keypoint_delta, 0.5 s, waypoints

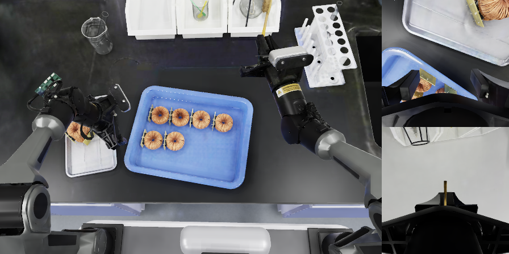R 131 589 437, -24 -1 97, -96 -16 -24, 4. L -262 768 304, 16 98 12, -52 -2 86, 81. Camera 856, -6 93 36, 100 7 0

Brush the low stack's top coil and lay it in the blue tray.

R455534479467514491478511490 L438486506484499501515499513
